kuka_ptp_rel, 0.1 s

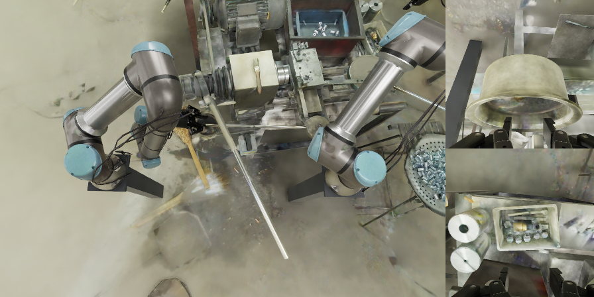R joints 58 -36 33 -77 -81 -138, 759 -770 956, -6 23 -97, -97 -25 0, 53. L joints 20 -34 148 -256 -97 5, 254 94 764, 16 -78 -60, 98 20 0, 42. Camera -184 -7 1885, 27 2 -96, 3 -100 -1

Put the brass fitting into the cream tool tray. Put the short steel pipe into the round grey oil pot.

R: GRIP(52.0)
L: PTP_REL {A1 -0.71, A2 -2.64, A3 1.98, A4 2.06, A5 1.35, A6 -0.86}
